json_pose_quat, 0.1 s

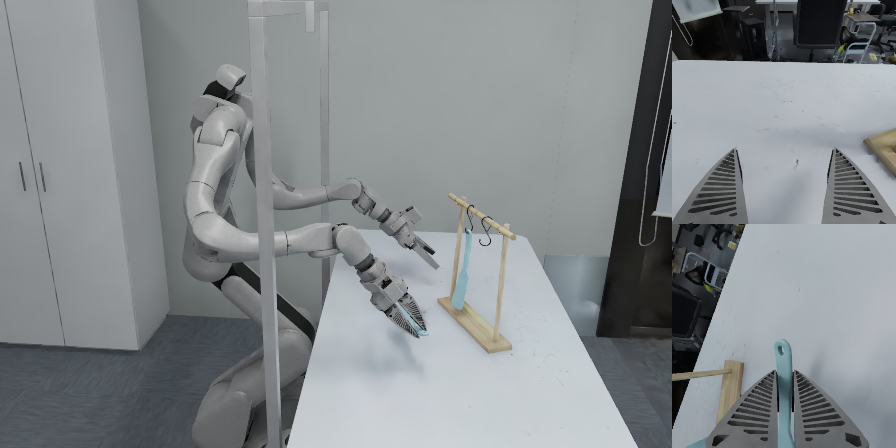R 419 -356 123, 60 3 -80, -73 -38 -56, 19. L 508 240 80, 75 3 -66, 3 -100 0, 119. Base. Camera 301 -1808 955, -7 94 -34, 100 7 0
{"right": {"position": [0.419, -0.356, 0.123], "rotation": [0.187, -0.790, 0.525, -0.256], "gripper": 0.019}, "left": {"position": [0.508, 0.240, 0.080], "rotation": [0.007, -0.912, -0.016, -0.409], "gripper": 0.119}, "base": [0.000, 0.000, 0.000]}

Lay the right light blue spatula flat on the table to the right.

{"right": {"position": [0.411, -0.372, 0.111], "rotation": [0.176, -0.765, 0.567, -0.250], "gripper": 0.000}, "base": [0.000, 0.000, -0.001]}
